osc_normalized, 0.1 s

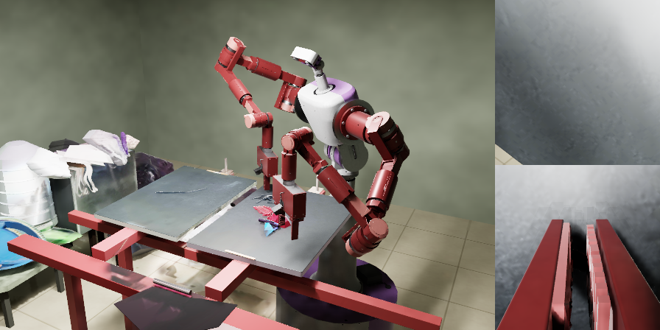R 253 -69 23, 0 0 -100, -10 -99 0, 4. L 372 407 78, -2 -1 -100, 0 -100 1, 92. Camera 973 1679 810, -32 -88 -34, -94 34 0

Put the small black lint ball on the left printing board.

[0.001, 0.000, -0.017, 0.000, 0.000, 0.000, 1.00, 0.000, 0.000, 0.000, 0.000, 0.000, 0.000, -1.00]
